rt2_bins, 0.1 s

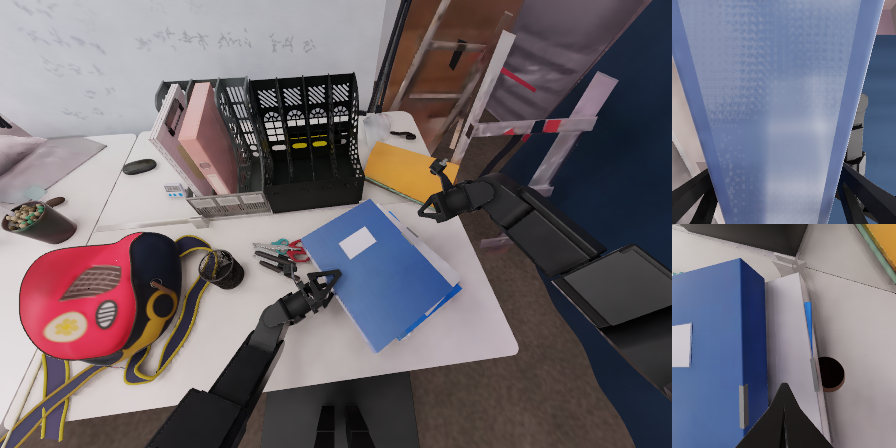R 546 -209 169, 21 49 -85, 51 -79 -34, 0. L 386 19 101, 56 -83 0, 1 1 100, 82. Base. Camera 218 25 673, 50 -1 -87, 0 -100 1

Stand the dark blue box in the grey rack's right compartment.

0 128 128 128 128 128 128 255 130 126 129 127 127 128 43 128 128 128
